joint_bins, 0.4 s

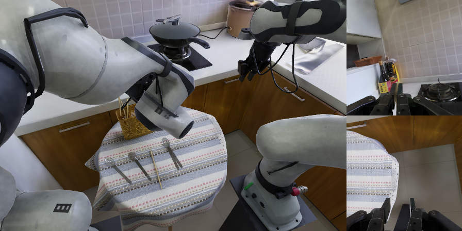R joints -9 -43 -6 -157 3 122 -14, 349 -398 304, 15 8 -99, 1 -100 -8, 35. L joints -13 -3 -48 -146 93 91 -131, 446 101 372, 90 43 7, 43 -87 -22, 5. Camera -197 92 791, 65 -21 -73, -30 -95 0

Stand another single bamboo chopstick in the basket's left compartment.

128 128 128 128 128 128 128 101 129 137 129 131 136 120 125 0
